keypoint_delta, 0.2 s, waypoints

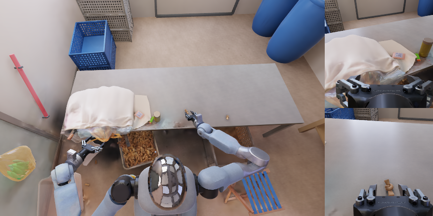R 220 1219 569, -25 60 76, 95 1 31, 49. L -443 1031 279, 29 56 77, 93 1 -36, 103. Camera 1273, 0 89 45, 100 0 0

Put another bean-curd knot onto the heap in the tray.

R496546534493503494501502500
